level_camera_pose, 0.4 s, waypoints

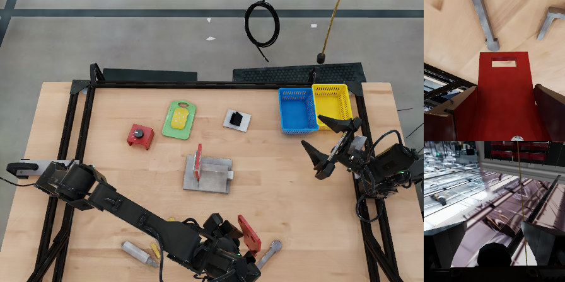R 249 785 378, -81 -16 57, -58 2 -82, 80. L 83 900 120, 64 73 23, -54 22 81, 50. Camera 1028, -1 91 41, 100 1 0
R562696344419484557442502418080 L521725280564573523446522581050

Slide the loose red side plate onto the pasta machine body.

R546698326402502520480513403080 L521725280564573523446522581008
